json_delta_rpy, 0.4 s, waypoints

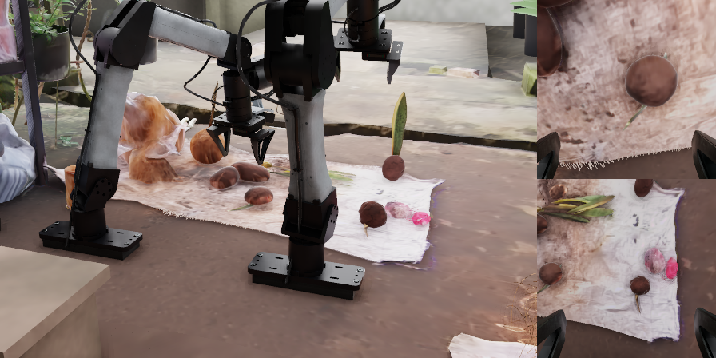R 274 -258 322, 48 1 -88, 3 -100 1, 98. L 307 13 120, 13 -3 -99, -29 -96 -1, 98. Camera -894 -436 524, 90 29 -34, 31 -95 1

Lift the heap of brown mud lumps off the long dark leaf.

{"left": {"position": {"x": 8.5, "y": -33.2, "z": -47.8}, "rotation": {"roll": -0.9, "pitch": 1.3, "yaw": -0.1}}}
